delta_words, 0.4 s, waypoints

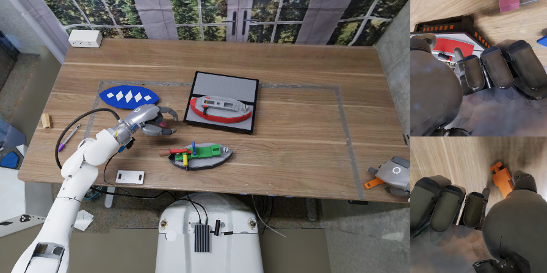R 609 829 217, 47 86 20, 38 0 -93, 46, tips -71 -137 228, -71 -195 229, -31 -144 132, -12 -150 119, 3 -158 114. L -123 759 401, 68 74 -3, 6 -2 100, 32, tips -68 144 222, -67 186 222, -29 146 128, -12 151 120, 5 160 111. Camera 855, -1 91 42, 100 2 0

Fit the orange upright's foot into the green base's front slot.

R right 4 down 14 away 3 tipaway 0 close 12t502496499i503506499r500500500 L right 0 tipaway 0 close 1t499499500i500500500r500500500
